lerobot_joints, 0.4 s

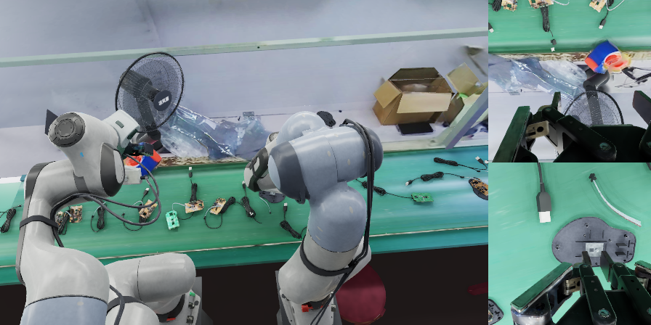R joints 24 9 -14 -155 7 163 19, 402 -165 30, 0 0 -100, 25 97 0, 19. L joints 4 -62 6 -158 2 125 9, 352 288 404, 47 1 -88, 1 100 1, 88. Camera -194 -30 1113, 56 -2 -82, -7 -100 -3
{"right_j1.pos": 23.9, "right_j2.pos": 8.6, "right_j3.pos": -13.7, "right_j4.pos": -154.6, "right_j5.pos": 6.6, "right_j6.pos": 163.3, "right_j7.pos": 19.0, "right_grip.pos": 22, "left_j1.pos": 3.9, "left_j2.pos": -61.9, "left_j3.pos": 6.3, "left_j4.pos": -158.2, "left_j5.pos": 1.8, "left_j6.pos": 125.5, "left_j7.pos": 8.6, "left_grip.pos": 100}

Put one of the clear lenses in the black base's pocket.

{"right_j1.pos": 23.2, "right_j2.pos": 10.8, "right_j3.pos": -13.0, "right_j4.pos": -153.6, "right_j5.pos": 8.6, "right_j6.pos": 164.5, "right_j7.pos": 15.6, "right_grip.pos": 0, "left_j1.pos": 3.9, "left_j2.pos": -61.9, "left_j3.pos": 6.3, "left_j4.pos": -158.2, "left_j5.pos": 1.8, "left_j6.pos": 125.5, "left_j7.pos": 8.6, "left_grip.pos": 100}
